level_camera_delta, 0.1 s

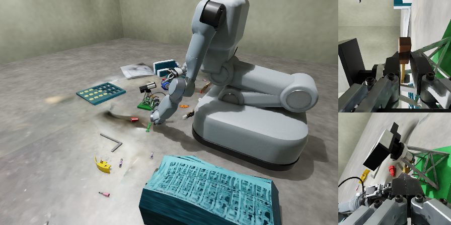R -51 593 1396, -77 29 -57, -17 77 62, 0. L -103 672 1274, -14 -1 99, 1 100 1, 13. Camera 770, 0 54 84, 100 -1 0

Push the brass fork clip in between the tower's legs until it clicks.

R500500500 L494499502500500500487
